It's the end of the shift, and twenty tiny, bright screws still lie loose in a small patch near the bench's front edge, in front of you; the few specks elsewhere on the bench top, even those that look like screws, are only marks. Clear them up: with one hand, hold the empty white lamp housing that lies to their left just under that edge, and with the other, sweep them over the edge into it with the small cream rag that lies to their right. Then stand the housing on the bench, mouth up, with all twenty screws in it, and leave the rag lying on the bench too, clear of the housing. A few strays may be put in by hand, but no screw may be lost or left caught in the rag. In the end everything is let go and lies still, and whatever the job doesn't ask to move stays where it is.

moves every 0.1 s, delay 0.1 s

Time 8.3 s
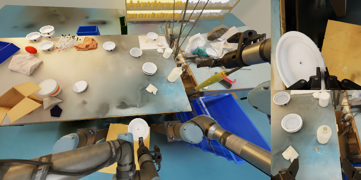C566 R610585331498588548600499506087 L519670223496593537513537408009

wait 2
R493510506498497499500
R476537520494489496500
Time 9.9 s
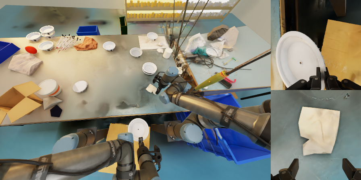C566 R569680329500600500550500586087 L519670223495593537513537408009

hold
hold
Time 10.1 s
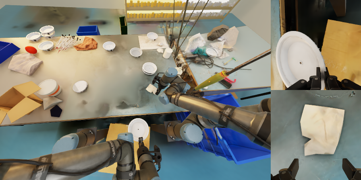C566 R569680329500600500550500587087 L519670223495593537513537408009

hold
hold
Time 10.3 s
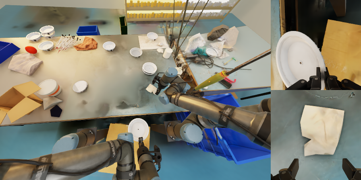C566 R569680329500600500550500587087 L519670223495593537513537408009

R500505500 L500504500
R500510500 L501507500
R500514500 L501510500
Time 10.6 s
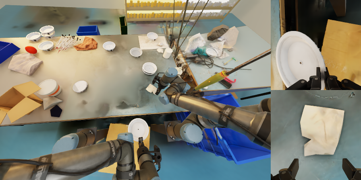C566 R569682329500600500550500587087 L519671223496593537513537408009

R500515500 L500511500
R500515500 L499512500
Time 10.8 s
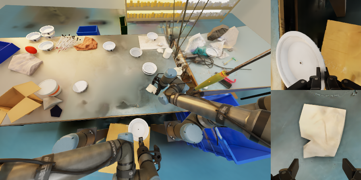C566 R569684329500600500550500587087 L519673223496593537513537408009

R500515500 L500512500
R500511500 L500512500
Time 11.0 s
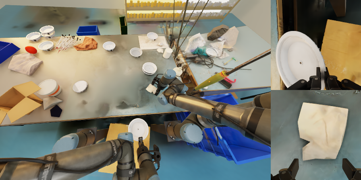C566 R569687329500600500550500587087 L519674223496593537513537408009

R500507500 L500511500
R500504500500500500488 L500511500
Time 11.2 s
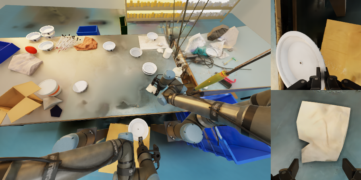C566 R569688329500600500550500587087 L519676223496593537513537408009

R500503500500500500488 L500511500
R496502502500500500488 L500512500
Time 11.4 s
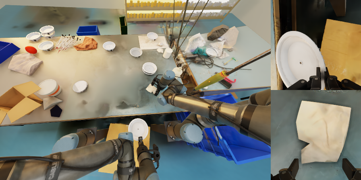C566 R569689329500600500550500587076 L519678223496593537513537408009

R491501505 L500512500
R487500507 L500512500
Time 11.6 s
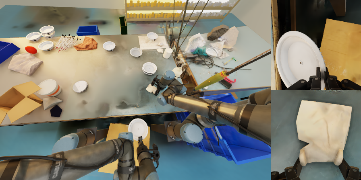C566 R568689330500600500550500587075 L519679223496593537513537408009

R486500507500499500500 L500511500
R486500506500497500500 L499512500
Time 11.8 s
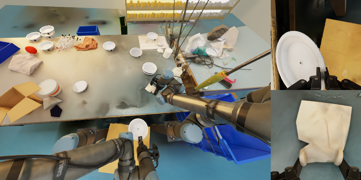C566 R566689331500600500550500587075 L519681223496593537513537408009

R486500506500495500500 L500512500
R486500507500494500500 L500512500
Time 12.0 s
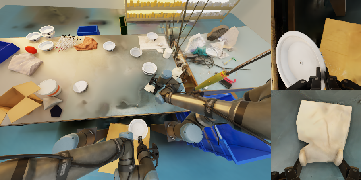C566 R563689332500600500547500588075 L519683223496593537513537408009

R486500507500493500500 L500511500
R485500506500492500500 L499511500
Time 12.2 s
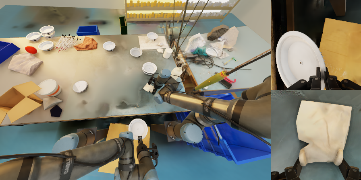C566 R561689334500600500544500590075 L519685223496593537513537408009

R486500505500491500500 L499512500
R486500505500490499500 L500512500
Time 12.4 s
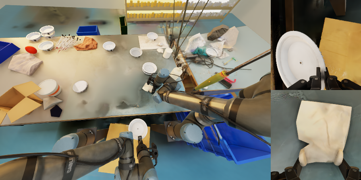C566 R558689334500600500539500592075 L519686223496593537513537408009

R486500506500490499500 L500512500
R485500505500489500500 L500511500
